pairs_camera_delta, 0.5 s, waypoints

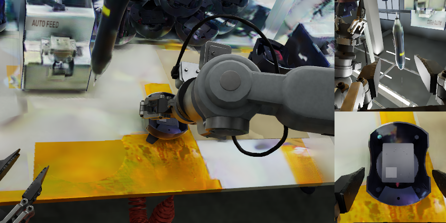R 0 14 973, -26 18 95, 96 12 24, 87. L -201 76 760, 47 -73 49, -87 -48 12, 44. Camera 737, 27 -65 -71

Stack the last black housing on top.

R: position x=+1 y=+2 z=-1 rotation rx=-0.2 ry=+0.1 rz=-0.1 grip=-24 | L: position x=-1 y=-1 z=+0 rotation rx=+0.0 ry=+0.0 rz=-0.1 grip=+1
